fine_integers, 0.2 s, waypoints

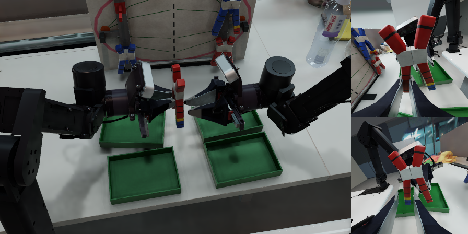R 298 10 156, -8 100 2, 96 8 -25, 30. L 338 45 146, 6 -99 -10, -98 -4 -19, 16. Camera -148 109 715, 60 -8 -79, -14 -99 0
29753,971,15607,-12504,-10485,-9707,2955,33786,4470,14610,12302,-14011,13369,1584

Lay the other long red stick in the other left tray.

29996,2472,15970,-12515,-10385,-9942,2956,33797,4480,14614,12287,-14021,13386,0
